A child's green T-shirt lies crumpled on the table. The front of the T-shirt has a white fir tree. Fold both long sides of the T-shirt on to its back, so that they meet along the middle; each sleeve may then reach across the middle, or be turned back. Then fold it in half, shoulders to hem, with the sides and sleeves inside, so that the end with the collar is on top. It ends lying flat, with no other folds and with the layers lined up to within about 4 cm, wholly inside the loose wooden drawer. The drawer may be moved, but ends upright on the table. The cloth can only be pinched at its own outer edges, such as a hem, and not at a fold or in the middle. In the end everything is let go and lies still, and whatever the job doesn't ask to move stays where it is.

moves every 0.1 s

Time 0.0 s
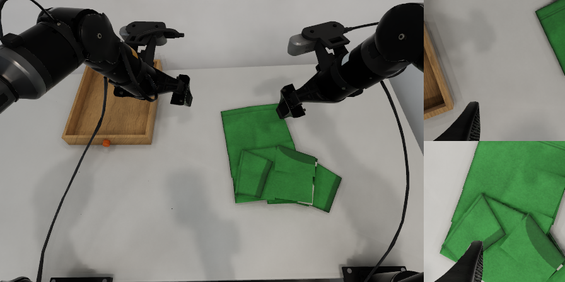C560 R538603329475594524589513543100 L473607337526592529593483469100

R490511498498505495460 L492502504501506503460
R481522496496510491460 L485504508503513507460
R484520497497509491460 L486504508502512506460
R482520499501510491462 L487502508502512505469
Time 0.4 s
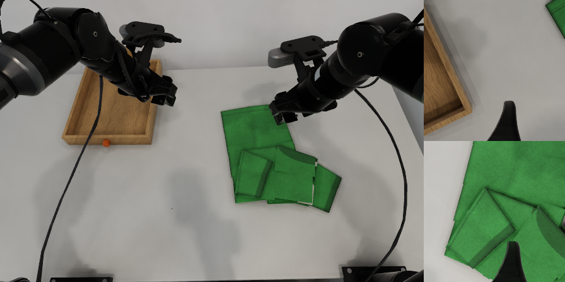C560 R533609327485597521593507536046 L469609339524593528590489459048

R478522499504510491475 L487501508502512505482
R475525498505511491491 L487500508503513505493
R473526496506510492500 L486501507503514505500
R471526496507509493500 L486501507502514505500
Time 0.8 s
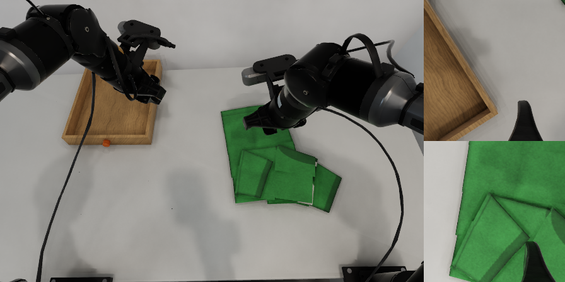C560 R524618325498597525597495525029 L463610341521594528584497446036

R471525495508508494500 L486501507502514505500
R470524494509507495500 L486501507502514505500
R469524493510507496500 L485501507502515505500
R469522493510506497500 L486501507501514505500
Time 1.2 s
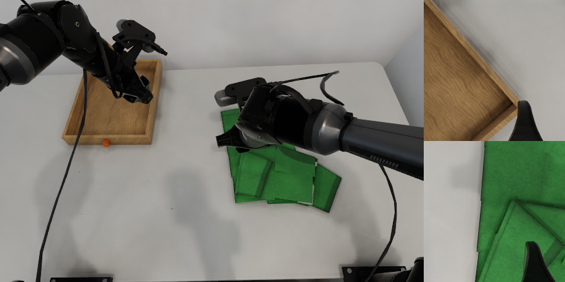C560 R514626322508594533598486517029 L458612344519595526574503433036

R468522491511504499500 L486502507501515505500
R467521490511503500500 L485502506501515505500
R467520489511502501500 L485501506501514504500
R479512494508501501500 L482502506501516505500
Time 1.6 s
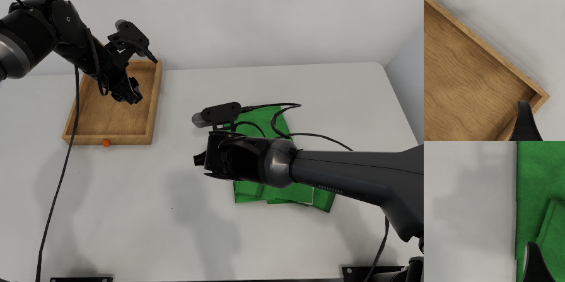C560 R504634317511590543598483512029 L451613346517596524562509422036

R489504499505500502500 L480502507501519505500
R496500502 L477503506501521506500
R499499502 L476504506501522506500
L478503505501521505500
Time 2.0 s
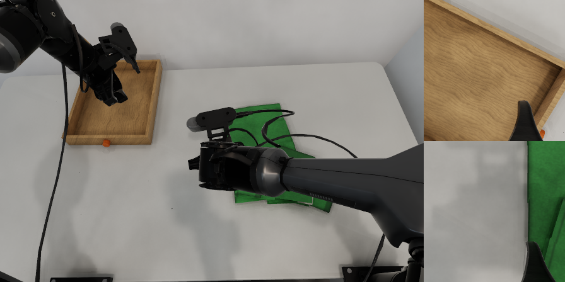C560 R502635317510589545598484511029 L443615348515597522542514410036

L481503504501519504500
L485502503500516503500
L492500502500510502500
L494499501500508501500
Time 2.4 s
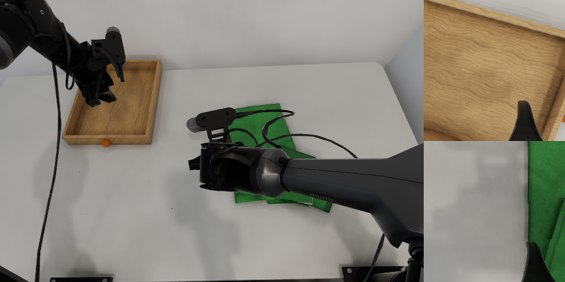C560 R502635317509588546598484512029 L437617349514597520527516405036

L494499500500507501500
L493499501500507501500
L493500501500507501500
L493500501500507501500
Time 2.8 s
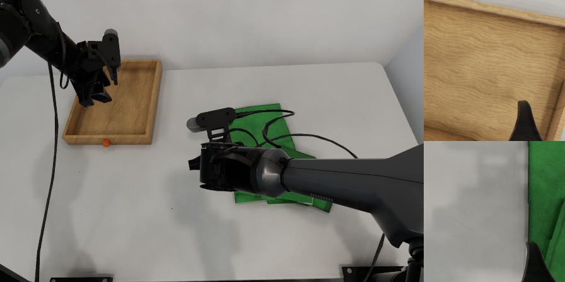C560 R502635317509588546598484512029 L435617350513597520519517403036

L493500501500507501500
L495499500499505500500
L498498500499503499500
L501498499
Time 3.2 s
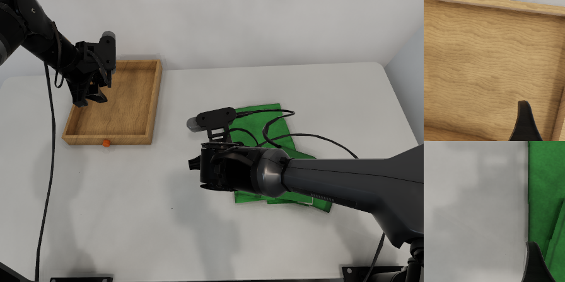C560 R502634317509588546598484512029 L432618350513597519514517402036

L502498499
L502498500
L502498499
L502498500
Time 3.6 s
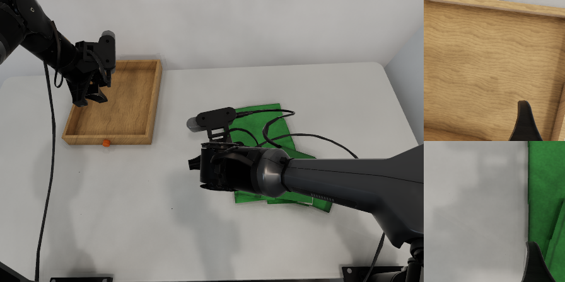C560 R502634317509588546598484512029 L433617350514597518514517402036

L501498500
hold
hold
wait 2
R501513507
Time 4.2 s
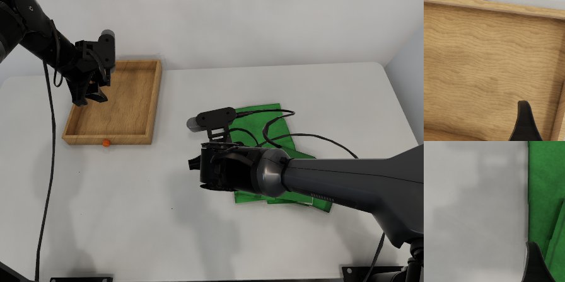C560 R502635317509588546598484512029 L433617350514597518514516402036

R503523513
R504529515
R504529513
R503525510
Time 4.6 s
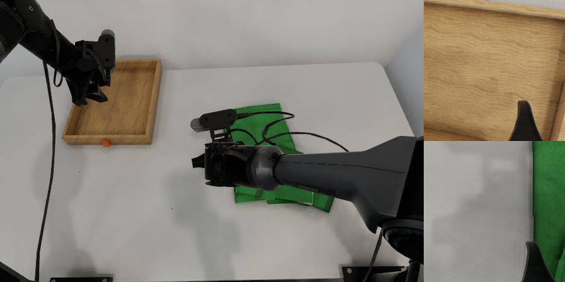C560 R503642322508588546598485511029 L433617350514597518514516402036

R502521508
R503518507
R503514505
R503513503
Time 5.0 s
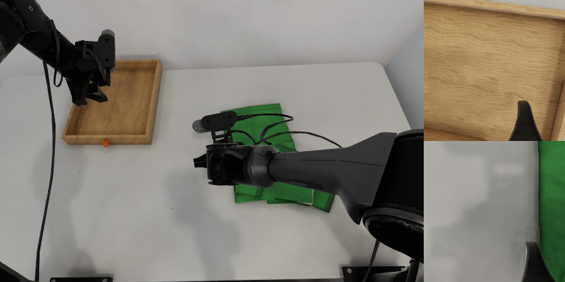C560 R503646324508588547598485512029 L433617350514597518514516402036

R502513502
R502513502
R502514501
R502513501
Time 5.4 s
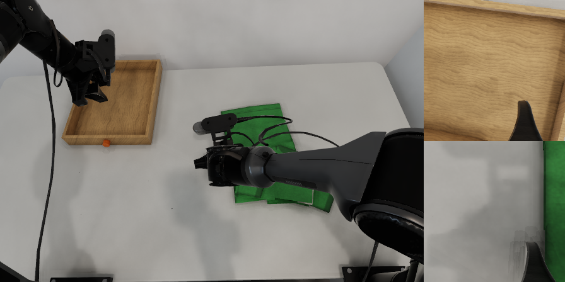C560 R503649324508588547598485512029 L433617350514597518514516402036

R502510501
R502507501
R503505500
R503505500
R502505500
